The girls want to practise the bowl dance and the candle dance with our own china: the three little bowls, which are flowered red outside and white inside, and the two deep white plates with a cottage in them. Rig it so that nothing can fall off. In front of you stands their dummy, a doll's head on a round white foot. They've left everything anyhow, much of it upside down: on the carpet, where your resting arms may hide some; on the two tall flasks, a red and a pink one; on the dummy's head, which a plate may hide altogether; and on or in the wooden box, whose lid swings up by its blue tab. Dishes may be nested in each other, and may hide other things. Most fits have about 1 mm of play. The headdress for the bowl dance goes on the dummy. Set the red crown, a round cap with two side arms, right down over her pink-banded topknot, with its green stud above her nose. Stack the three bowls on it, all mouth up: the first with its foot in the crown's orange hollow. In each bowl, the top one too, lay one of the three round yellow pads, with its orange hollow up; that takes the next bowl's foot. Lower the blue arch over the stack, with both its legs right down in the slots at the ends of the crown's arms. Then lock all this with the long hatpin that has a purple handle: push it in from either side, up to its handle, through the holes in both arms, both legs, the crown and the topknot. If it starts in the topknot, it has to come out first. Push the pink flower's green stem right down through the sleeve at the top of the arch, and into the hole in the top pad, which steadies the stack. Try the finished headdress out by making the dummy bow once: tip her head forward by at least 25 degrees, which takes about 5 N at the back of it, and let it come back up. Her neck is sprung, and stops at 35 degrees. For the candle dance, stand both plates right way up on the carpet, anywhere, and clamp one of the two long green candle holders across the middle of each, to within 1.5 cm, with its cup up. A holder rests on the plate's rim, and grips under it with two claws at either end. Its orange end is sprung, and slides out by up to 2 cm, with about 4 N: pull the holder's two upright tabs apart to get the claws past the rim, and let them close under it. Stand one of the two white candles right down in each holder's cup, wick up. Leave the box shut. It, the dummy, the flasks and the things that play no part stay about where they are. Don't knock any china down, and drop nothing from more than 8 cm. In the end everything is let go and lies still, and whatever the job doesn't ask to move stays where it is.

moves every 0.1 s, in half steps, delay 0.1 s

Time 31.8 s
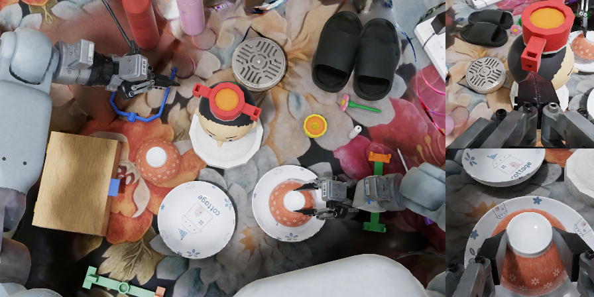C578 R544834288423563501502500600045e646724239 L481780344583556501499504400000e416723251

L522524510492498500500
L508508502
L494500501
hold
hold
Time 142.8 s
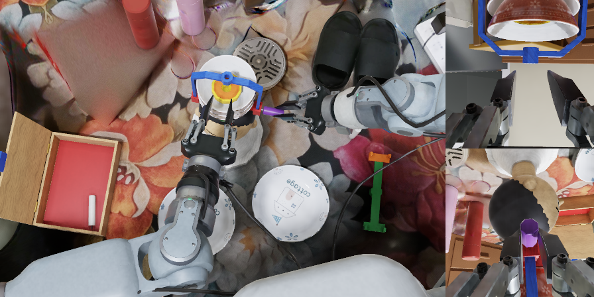C578 R528789329432572515479501402016e632663300 L503747323520536591402503520031e400717229

R487500503
R487500503
R500500500
R500500500
hold
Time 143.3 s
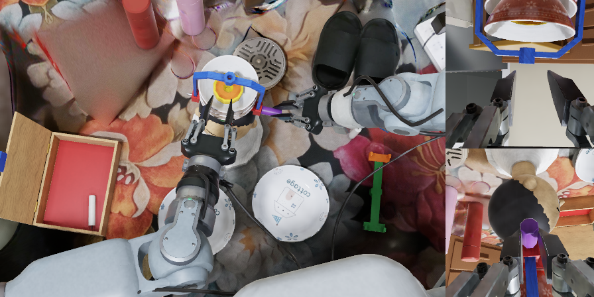C578 R527790329433572515479501402016e630663301 L503747323520536591402503520031e400717229

hold
hold
R498500500500500500514
R498500500500500500513
R498500500500500500511
hold
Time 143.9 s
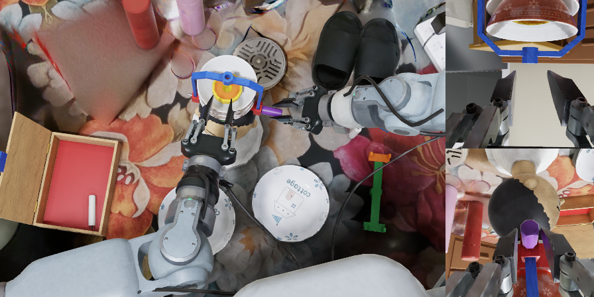C578 R527790329432572515479501402025e631663301 L503747323520536591402503520031e400717229

hold
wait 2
R517482496
R535464492
R543456492
R539458491
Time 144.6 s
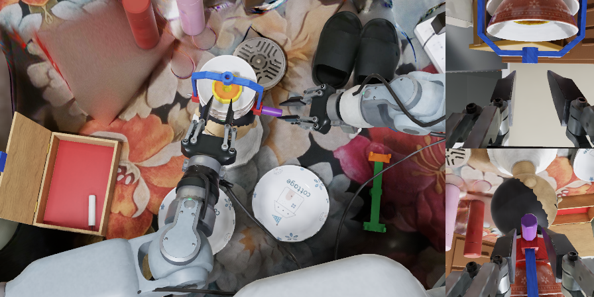C578 R532785328432572515479501402027e635660297 L503747323520536591402503520031e400717229

R522474495
R506490499
hold
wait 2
R524476496498506500500
R547452491496512501500
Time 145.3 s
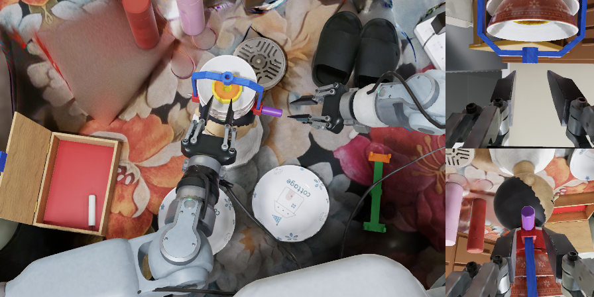C578 R536780327433572516478501402027e641658289 L503747323520536591402503520031e400717229

R559468494486536505500
R562494499478556507500
R564514493474562506500
R561514496478562507500
R559514496477562509500
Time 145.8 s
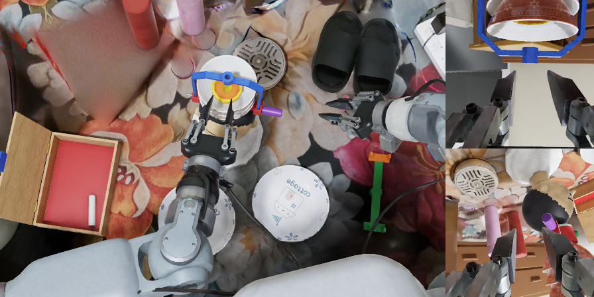C578 R553778327440574531441485421027e656665264 L503747323520536591402503520031e400717229

R558514498475564508500
R555514503477564509500
R554512507479564509500
R552522507478562507500
R547528509476562506500
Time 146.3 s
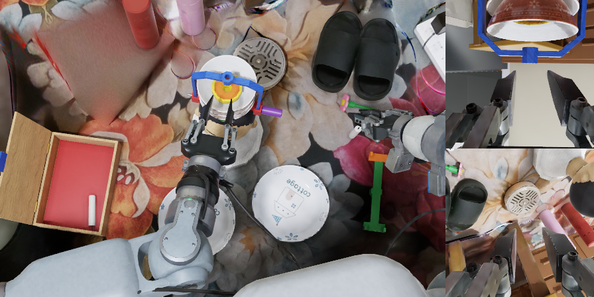C578 R570783327458579544410467472027e662687237 L503747323520536591402503520031e400717229

R539532516478562507500
R535538519478562507500
R532546522476562506500
R526548527476564506500
R519554533476564506500
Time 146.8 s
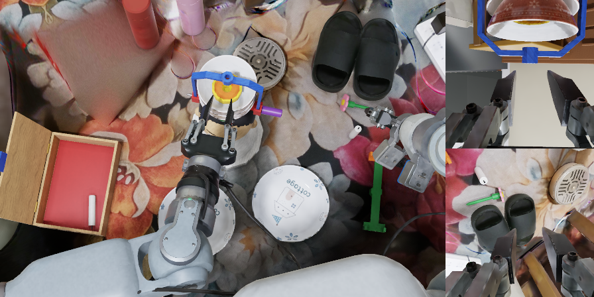C578 R580794330479588544414463534027e657704236 L503747323520536591402503520031e400717229

R513558538478564507500
R508566541478564507500
R504572542476564506500
R502576544474564506500
R503576546476564506500
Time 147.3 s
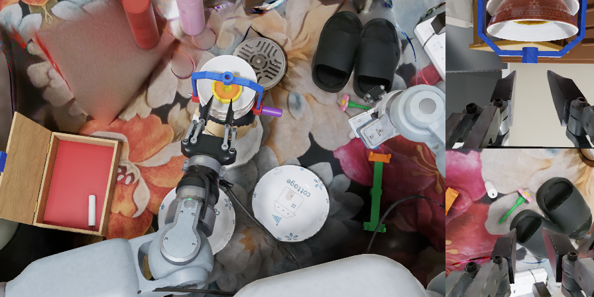C578 R583810338496595530451472582027e639732244 L503747323520536591402503520031e400717229

R503578546476564506505e428544575
R506580543474566506505e429530581
R510580544474564504505
R505586540474564506500
R506582524481542503500
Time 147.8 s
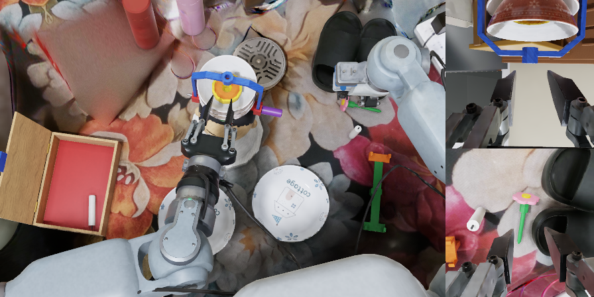C578 R582829349502600509506491599032e619744261 L503747323520536591402503520031e400717229

R510574511489520502500
R509544498496508501500
R505516495
hold
hold
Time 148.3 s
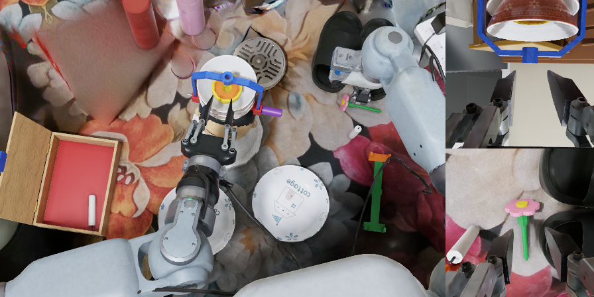C578 R583840352501600503520497598033e609747267 L503747323520536591402503520031e400717229

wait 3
R502526492
R501552488500498502500
R500564484
R502560490
R501544496
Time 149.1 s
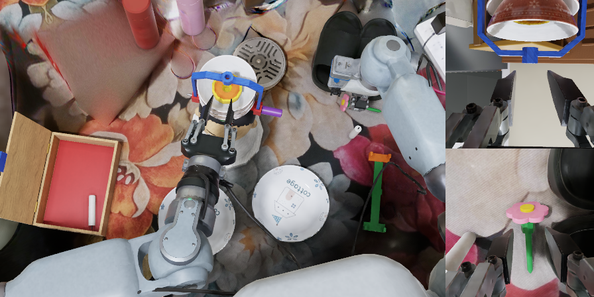C578 R583850350500600503519497598033e607748266 L503747323520536591402503520031e400717229

R498530500
R500512502
R498502501
R497498503502500500467
R497498503502500500467
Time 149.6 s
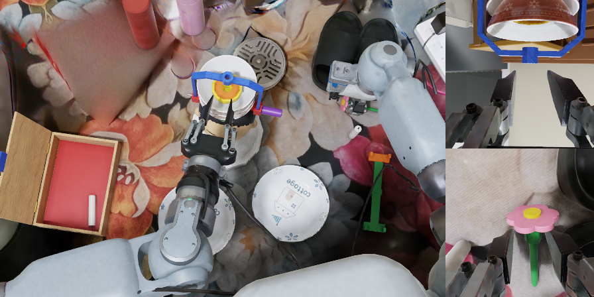C578 R584855350500600502519498598027e605749267 L503747323520536591402503520031e400716229

R498500501500500500478
R498500501500500500485
R498500500500500500485
R498500500500500500485
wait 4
R494468501501498502490 L495498497484496490500
R490436500501498504490 L491498494468490480500
R477410503507494512490 L486480497460486472500
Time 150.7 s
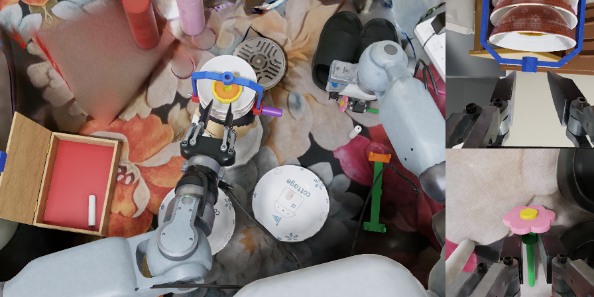C578 R583852349499600502519498598015e606748265 L502749321520544588402510517031e400716229

R461398501512490519490 L485480492451484463500
R452386492513488522490 L480472497452482461500
R446376495515486524490 L477474501454482460500
R443372496516486527490 L474476504455480458500
R446374493516486527490e556474475 L472480504455480458500
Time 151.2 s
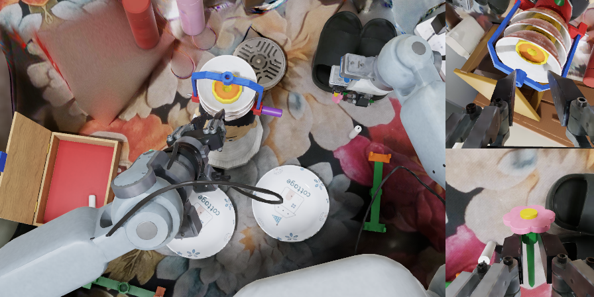C578 R572825348480597510511492599015e618746257 L500747316530573561411545490031e397709230

R445374491514486526490e557468485 L474482506457478457500
R447376491513486524490 L472486504458478455500e490492465
R441378490510486527490 L473490502458478453500e490496456
R441380490509488529490e535472500 L473494500459476451500
R440382492509488529490e539466508 L471496499459474449500
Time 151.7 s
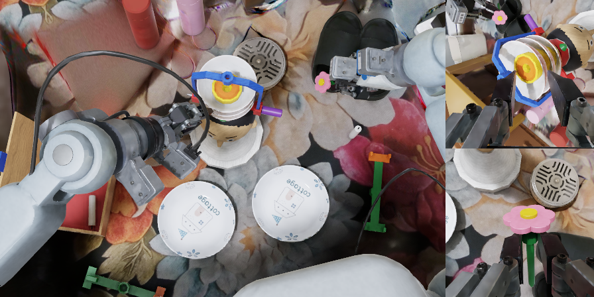C578 R556794345454588516503484599015e627741253 L496743314555575537441566453031e393705221

R441386488507488529490 L472498497459474449500
R433384488505486532490 L472500497463474448500
R434382490505488532490e515480522 L474500496466474446500
R432384492504488534490e520472528 L473502493466472446508
R435390488503488532490 L475502494468470445508
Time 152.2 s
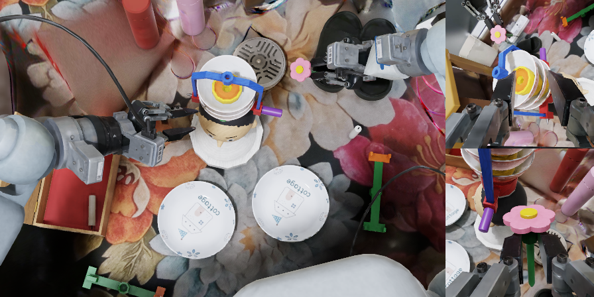C578 R539764341429570512498480598015e631736256 L491740313580552529488562422032e391701208

R427394486498488533490 L475502492470468445520
R421392485495490536490e488498532 L476506490470468445516
R415398485489494538490e487498528 L478506488475468444524e503488453
R416412483483498537490 L479510485475466444517e505492456
R408418482478498540490 L479506487476464445525
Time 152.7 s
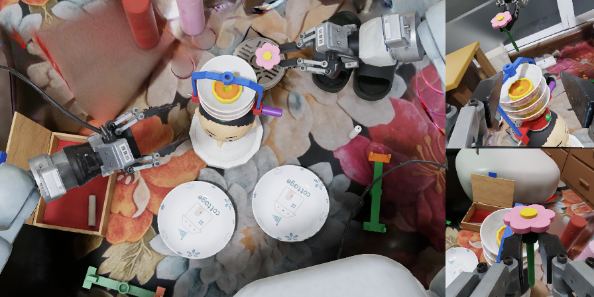C578 R519737337410543503496485599015e628736262 L484738311588515546539534414060e390697196

R408422482477498542490e448532510 L479504487478464447518
R436468491483500529490e475516500 L487506485482472456519
R465520493490500514490 L494508484487478468511
R484524496495500505490 L498504491494488482507
R495510497 L504504493498498493500e505510489
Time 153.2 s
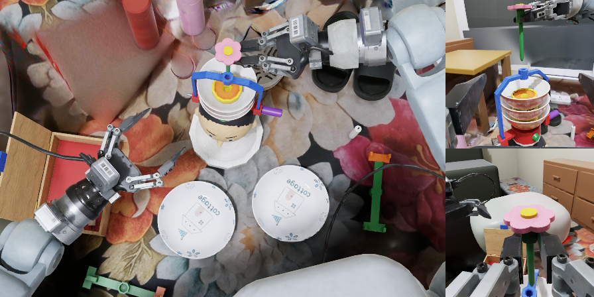C578 R502728334402519498497499600015e619743263 L479738309574492567567502426088e391695190

hold
hold
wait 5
R502504500
R502508500
R502512500
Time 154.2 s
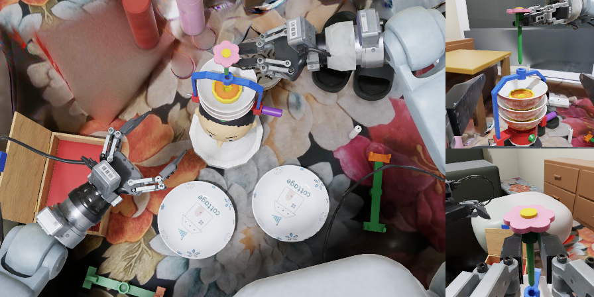C578 R502728333402519497497499600015e619743262 L480739309574491567567501426090e392697189

R502516500
R502510500e515490499
R500506498e514490501
R500510498
R498510500
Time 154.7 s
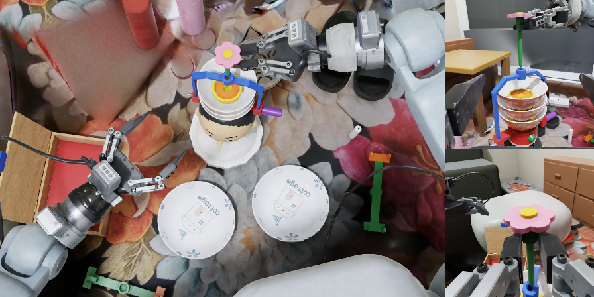C578 R503730334402519498497499600015e620742262 L480739309574491567567501426090e392697189

R500512500
R500514500
R500516498
R499518498e509496496
R499518498e511494498
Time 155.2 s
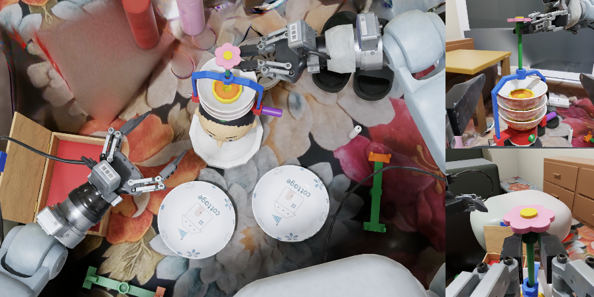C578 R502732334402519498497499600015e620743262 L480739309574491567567501426090e392697189

R500520498
R500518498
R500520498
R500520500
R500520500
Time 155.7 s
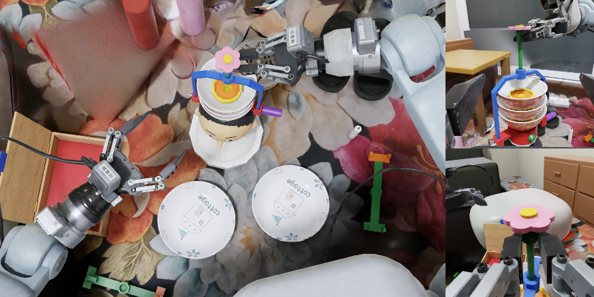C578 R503736334402519498497499600015e622742261 L480739309574491567567501426090e392697189

R499520498
R499516498
R499514498
R500516498
R500520498
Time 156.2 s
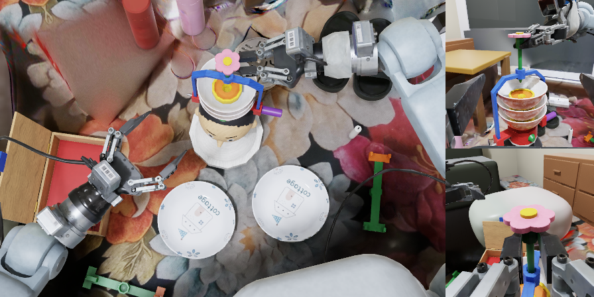C578 R503739334402519498497499600015e621743260 L480739309574491567567501426090e392697189

R499520498
R499520498
R499520498
R500520498
R501514496
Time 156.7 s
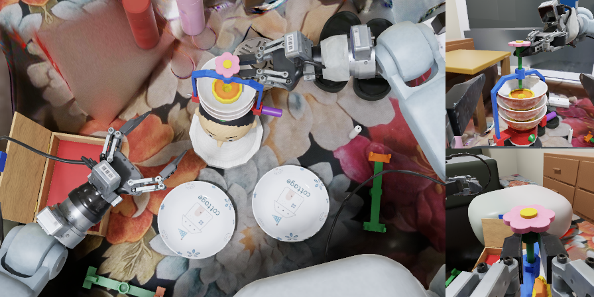C578 R503743334402519498498499600015e621743259 L480739309574491567567501426090e392697189

R499514496
R499516498
R499520498
R500520498
R499520496
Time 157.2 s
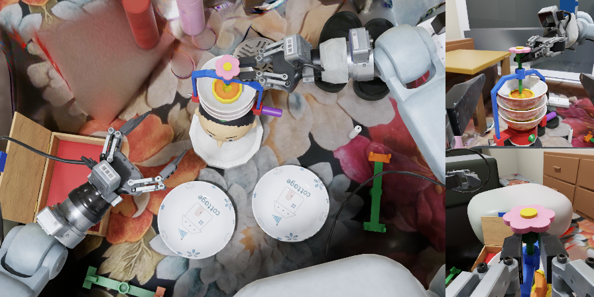C578 R503746334402519498498499600015e621744259 L480739309574491567567501426090e392697189

R499516496
R499516496
R500516498
R500516498
R499510498
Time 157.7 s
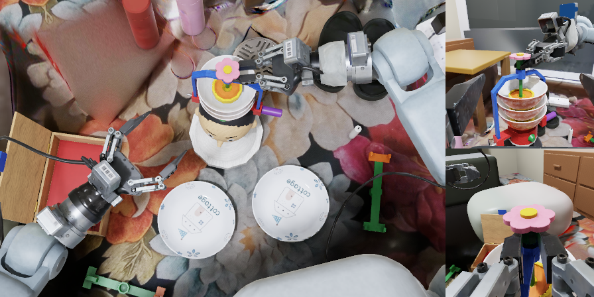C578 R503749334402519498497499600015e621744258 L480739309574491567567501426090e392697189

R499506498
R500506498
R500506498
R500506498
R499506498
R499506498
R500506498
R500506498
R500506498
R500506498
R500506498
R500506498
R500504500
R500504500499500498514
R500504500499500498513
R524498502500500500511
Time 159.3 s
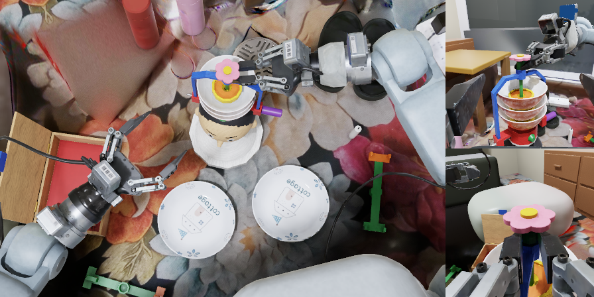C578 R503750334402519497497499600020e621744258 L480739309574491567567501426090e392697189

R549492502
R563490505
R557486504
R533488502
R510492502e512490501
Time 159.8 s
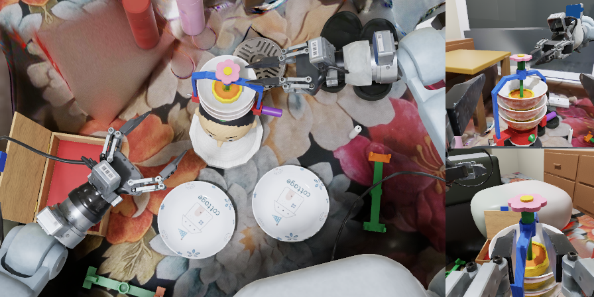C578 R514749334402519497497500600027e626741255 L480739309574491567567501426090e392697189

R500494500
R500496500
R500492502
R500492502
R500494502
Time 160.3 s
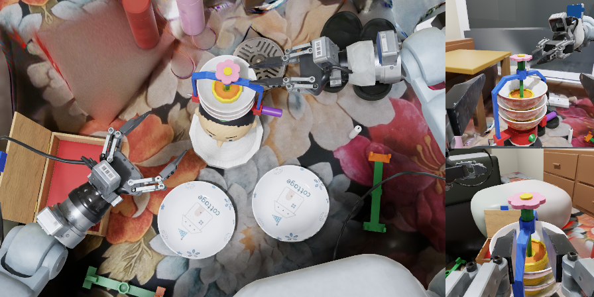C578 R515749334402519497497500600027e628740255 L480739309574491567567501426090e392697189

R498496501
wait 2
R533492506
R567488512500502498500
R580538536500504492500
R569588548500504492500e517480516
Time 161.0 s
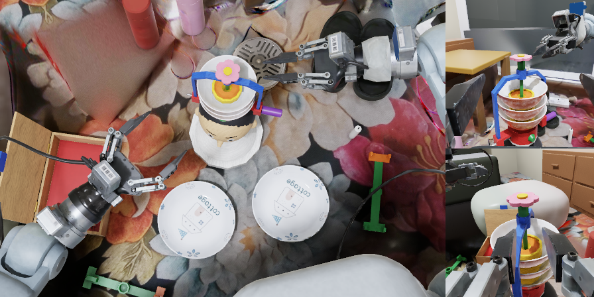C578 R523748336402520498498499600027e630738256 L480739309574491567567501426090e392697189

R557618555498506491500e504486528
R550624556497506489500
R521626548497504489494
R497626547497504489494
R464622537498504491485
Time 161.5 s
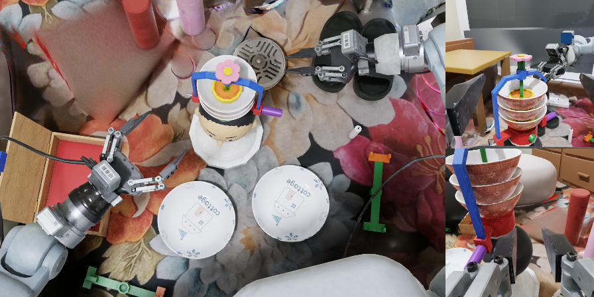C578 R533776348404529501501499600025e628737262 L480739309574491567567501426090e392697189

R445616532498506491488e442520541
R431606520498504491486e441518539
R434600517498502491492
R436574509499502496491
R444556501
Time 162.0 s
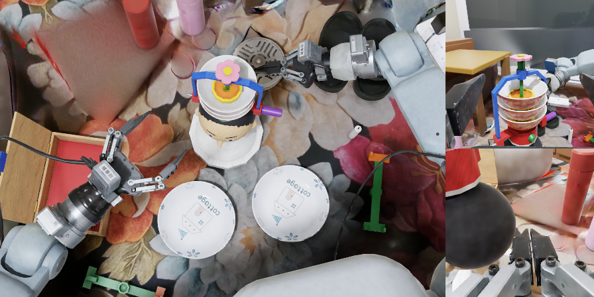C578 R518803354407536504504499600001e613743271 L480739309574491567567501426090e392697189

R447536491
R446526485
R467512490
R489504493
hold
